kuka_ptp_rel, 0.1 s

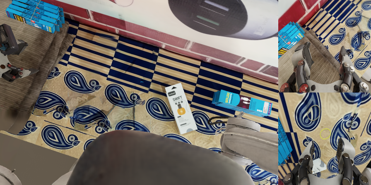R joints 18 -45 -51 -122 151 7 -62, 258 -251 51, 1 -21 -98, -100 -6 0, 56. L joints 144 -30 -135 -112 36 -47 -20, 309 389 193, 51 -54 -66, -73 -68 0, 64. Camera 183 25 1013, 16 5 -99, 30 -95 0

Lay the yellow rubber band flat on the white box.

R: PTP_REL {A1 -0.55, A2 -0.37, A3 0.02, A4 0.52, A5 -0.14, A6 -0.21, A7 0.24}
R: GRIP(54.6)
L: GRIP(65.9)
